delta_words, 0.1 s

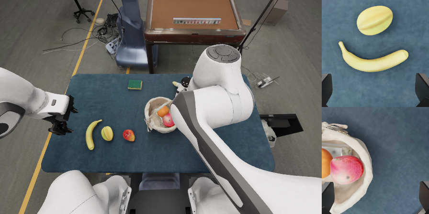R 121 532 215, -2 100 0, 63 1 -77, 85. L -402 554 179, 1 100 0, 3 0 -100, 83. Camera 848, -1 91 41, 100 1 0

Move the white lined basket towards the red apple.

R right 5 away 3 tipright 1 open 1 L right 0 tipaway 0 open 1
